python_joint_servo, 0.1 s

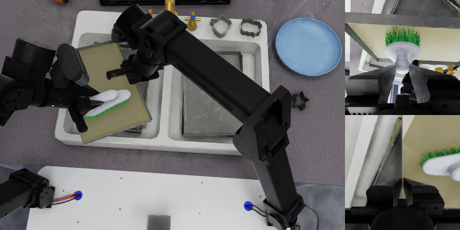R joints 45 126 120 -68 -11 23, 300 84 125, 0 35 -94, -45 84 31, 3. L joints -19 62 61 -59 24 34, 218 154 187, 26 -53 -81, 87 50 -4, 23. Camera -14 -32 816, 31 2 -95, 7 -100 1
right.servo_j([0.791, 2.195, 2.094, -1.180, -0.200, 0.403])
right.gripper.move(0.003)
left.servo_j([-0.340, 1.086, 1.059, -1.032, 0.421, 0.585])
left.gripper.move(0.023)

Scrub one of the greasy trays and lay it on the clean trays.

right.servo_j([0.792, 2.194, 2.093, -1.184, -0.206, 0.405])
right.gripper.move(0.000)
left.servo_j([-0.040, 1.382, 1.256, -1.086, 0.564, 0.918])
left.gripper.move(0.000)
